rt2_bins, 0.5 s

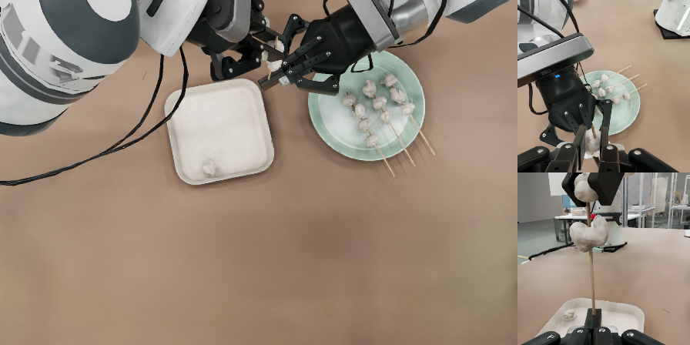R 275 -53 98, -47 86 -21, 88 48 0, 2. L 278 -50 214, -3 -70 -71, -100 5 -1, 17. Camera 1 -1 858, 19 -5 -98, 0 -100 5

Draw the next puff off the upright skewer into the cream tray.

0 128 128 128 128 128 128 255 101 154 161 129 127 126 241
